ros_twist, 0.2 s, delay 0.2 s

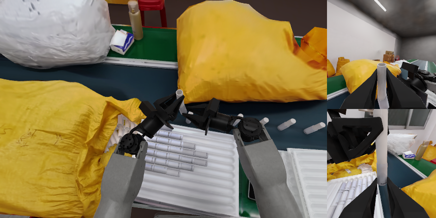R 576 83 197, 38 91 -16, 92 -38 0, 23. L 585 117 293, 63 -69 35, -76 -64 10, 20. Camera 315 157 767, 43 2 -90, 1 -100 -1

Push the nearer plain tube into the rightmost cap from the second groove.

right_twist: {linear: {x: 0.000, y: 0.000, z: 0.000}, angular: {x: 0.00, y: 0.00, z: 0.00}}
right_gripper: {position: 0.000}
left_twist: {linear: {x: 0.008, y: 0.023, z: -0.014}, angular: {x: -0.28, y: 0.09, z: 0.00}}
left_gripper: {position: 0.000}
